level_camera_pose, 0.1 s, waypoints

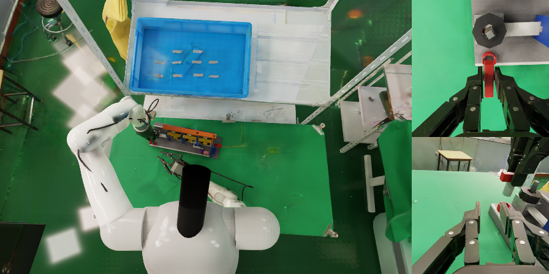R -230 1270 299, -82 14 55, 51 -23 83, 25. L -280 1249 380, -1 100 2, 98 2 -21, 15. Camera 1347, 1 95 30, 100 -1 0
R443818325418514555551477583025 L430812345499600502598502479015

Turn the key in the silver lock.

R443818325417514554551477583025 L430807345500600502598501479000
